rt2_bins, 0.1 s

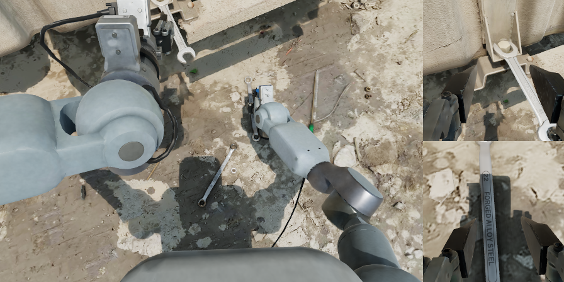R 682 -182 51, 57 0 -82, 2 -100 1, 44. L 520 110 725, 90 1 -43, 1 -100 0, 50. Camera 101 13 1185, 36 -1 -93, -4 -100 0

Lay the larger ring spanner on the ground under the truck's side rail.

0 122 128 142 128 128 128 143 128 128 128 128 128 128 130
